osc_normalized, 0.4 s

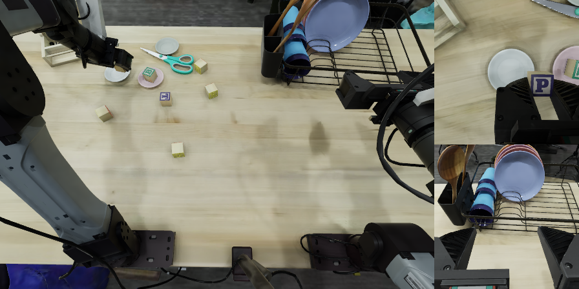R 309 -244 221, 97 1 -25, 1 -100 0, 92. L 482 344 58, 43 -12 -90, -24 -97 1, 28. Camera 20 56 526, 41 1 -91, 2 -100 0

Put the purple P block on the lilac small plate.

[0.000, 0.000, 0.000, 0.000, 0.000, 0.000, -0.99, 0.023, 0.065, -0.052, -0.004, 0.002, 0.043, 0.53]
